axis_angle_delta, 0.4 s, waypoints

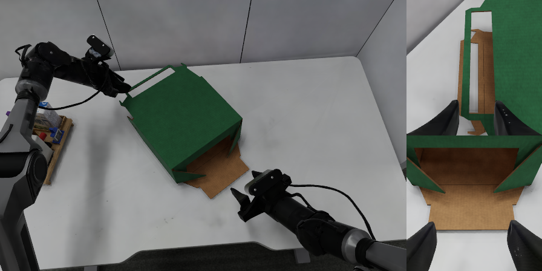R 249 -128 105, 67 47 -58, 58 -82 0, 61. L 530 175 145, 24 -58 -78, -81 -56 16, 29. Camera 12 -15 845, 45 -2 -89, -5 -100 0

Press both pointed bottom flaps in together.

right position: 0.0 0.0 0.0; rotation: -0.79 -0.45 0.43 0.1; gripper: 6.0
left position: 1.2 -0.6 -1.2; rotation: -0.16 -0.98 0.10 8.4; gripper: 2.8
